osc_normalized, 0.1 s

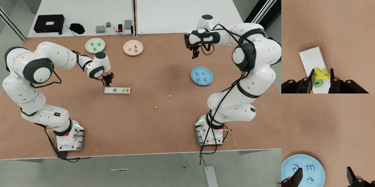R 548 -461 183, -1 1 -100, 100 3 -1, 89. L 354 235 72, -2 2 -100, 94 -34 -2, 33. Camera -311 2 1197, 45 -2 -89, -4 -100 0

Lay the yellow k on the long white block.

[0.000, 0.000, 0.000, 0.000, 0.000, 0.000, -1.00, -0.018, 0.001, -0.022, 0.002, -0.001, 0.064, 0.99]
